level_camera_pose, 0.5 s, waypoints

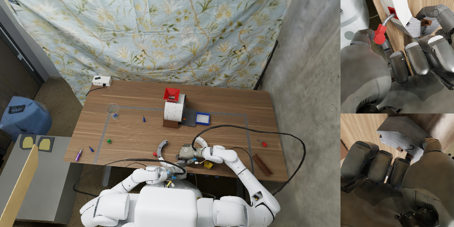R 97 1290 461, -3 100 3, 83 4 -56, 32, tips -37 -152 234, -35 -196 235, -9 -152 134, 12 -153 130, 32 -157 124. L 57 1294 371, -17 92 36, 92 2 39, 16, tips -51 155 225, -51 183 227, -23 155 127, -2 156 126, 18 164 119. Camera 1329, 1 84 54, 100 -1 0
R524823365497600503583504444032t500500500i500500500m500500500r500500500l500500500 L514823343483592536592502539016t500500500i500500500m500500500r500500500l500500500

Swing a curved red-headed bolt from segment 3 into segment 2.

R524823365497600502583504445000t500501500i500501500 L513824343488592538597503523009t501500500
